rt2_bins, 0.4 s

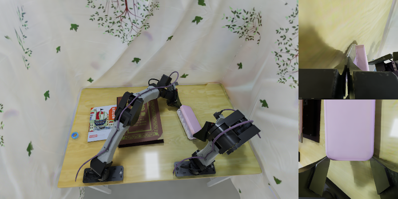R 160 -291 47, 58 60 -55, 16 -75 -64, 82. L 366 -224 25, -8 -79 -60, -18 -58 79, 0. Camera -169 -17 908, 56 -1 -83, -6 -100 -3

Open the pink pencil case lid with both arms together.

0 129 125 128 135 130 127 20 128 128 128 128 129 128 255
